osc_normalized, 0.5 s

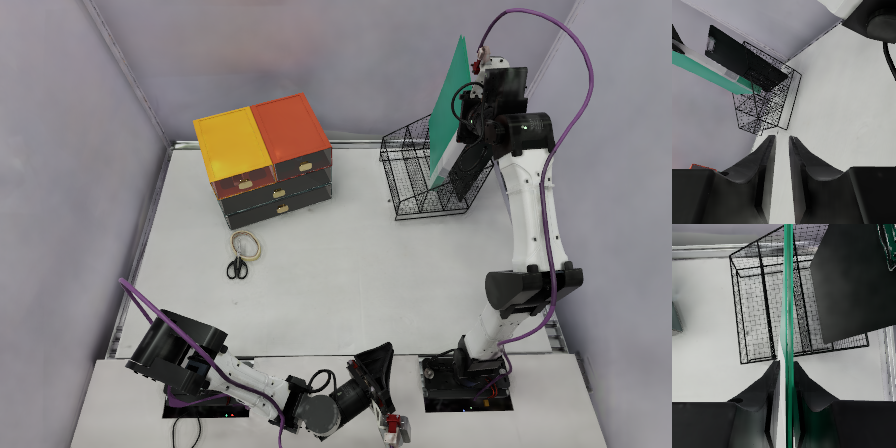R 440 -284 385, 82 -3 -57, -3 -100 0, 9. L 10 -101 208, 53 -85 2, -44 -30 -85, 10. Camera -162 9 970, 53 -1 -85, -2 -100 0

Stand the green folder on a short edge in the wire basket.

[0.000, -0.002, 0.000, -0.004, 0.005, -0.002, 1.00, 0.000, 0.000, 0.000, 0.000, 0.000, 0.000, 0.77]
